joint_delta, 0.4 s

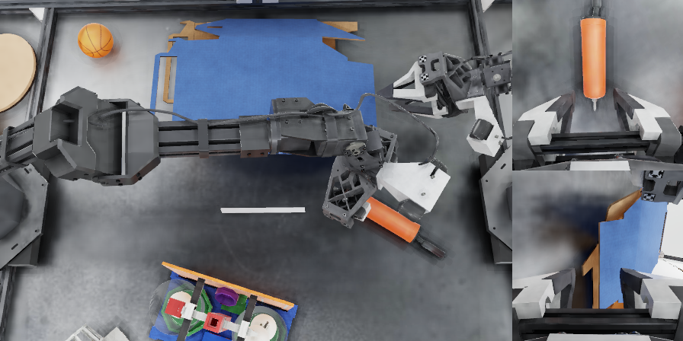R joints -68 -2 65 -86 -49 -57, 172 -216 76, 2 83 -56, 1 56 83, 48. L joints 4 56 -50 -11 69 40, 10 -171 42, -16 -26 -95, -84 54 -1, 51. Camera -173 -7 781, 30 2 -95, 0 -100 -2

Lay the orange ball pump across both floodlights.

R500500500500500500499 L501515507500488509501
